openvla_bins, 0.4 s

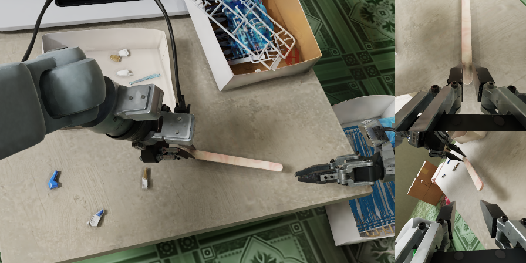R 178 75 979, -99 13 4, 2 -14 99, 36. L -10 35 973, 53 31 79, -12 95 -29, 13. Camera 855, 22 -51 -83

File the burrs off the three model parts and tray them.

128 128 128 128 128 128 87 125 114 125 173 151 153 17
